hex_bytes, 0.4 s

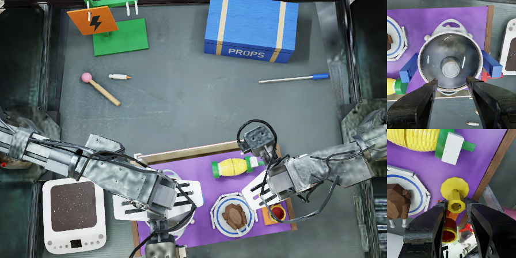R 162 781 31, 0 100 -5, 88 3 47, 23. L -63 715 6, 2 99 -12, -99 0 -16, 39. Camera 949, -1 98 21, 100 1 0

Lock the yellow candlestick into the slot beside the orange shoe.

80C7FD8077E07EC462FFF8008008008008008005EC
